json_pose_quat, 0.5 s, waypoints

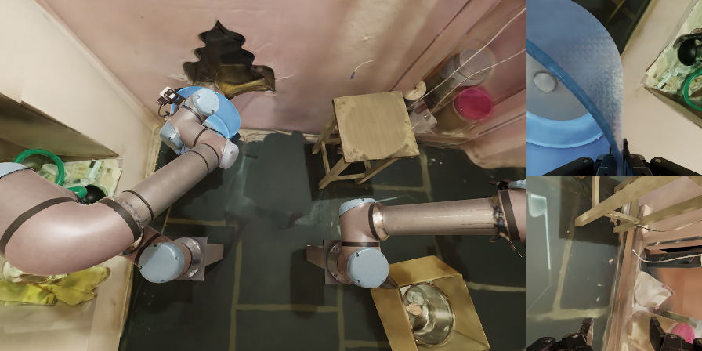R 301 -951 620, 61 9 -79, 78 11 61, 61. L 522 364 775, 22 61 -76, -48 74 46, 5. Camera 72 -2 1626, 26 1 -97, 2 -100 -1
{"right": {"position": [0.301, -0.951, 0.620], "rotation": [0.211, 0.618, 0.716, 0.246], "gripper": 0.061}, "left": {"position": [0.522, 0.364, 0.775], "rotation": [0.187, -0.205, 0.915, 0.294], "gripper": 0.005}}

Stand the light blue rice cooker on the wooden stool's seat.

{"right": {"position": [0.301, -0.952, 0.620], "rotation": [0.211, 0.619, 0.716, 0.246], "gripper": 0.060}, "left": {"position": [0.527, 0.188, 0.887], "rotation": [0.232, -0.049, 0.938, 0.254], "gripper": 0.000}}
